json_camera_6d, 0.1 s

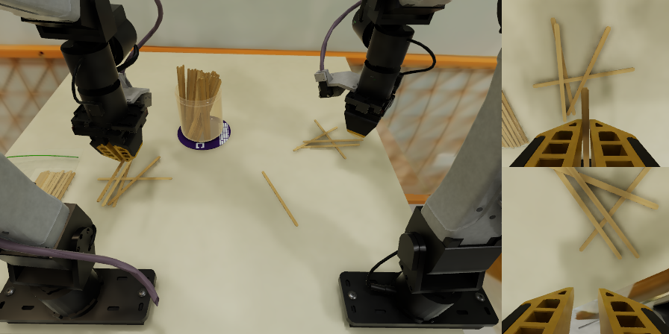R 211 -74 596, -2 70 72, 56 -59 58, 19. L -216 -22 528, -3 70 71, 99 9 -5, 4. Camera 454, 3 -69 -72
{"right": {"position": [0.211, -0.074, 0.596], "rotation": [-0.827, -0.413, 0.381, 0.562, -0.588, 0.582], "gripper": 0.019}, "left": {"position": [-0.216, -0.022, 0.528], "rotation": [0.097, -0.708, 0.700, 0.995, 0.088, -0.049], "gripper": 0.004}}

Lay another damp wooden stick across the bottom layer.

{"right": {"position": [0.244, -0.101, 0.638], "rotation": [-0.994, -0.096, 0.059, 0.110, -0.716, 0.689], "gripper": 0.020}, "left": {"position": [-0.216, -0.022, 0.528], "rotation": [0.098, -0.708, 0.699, 0.995, 0.088, -0.049], "gripper": 0.002}}
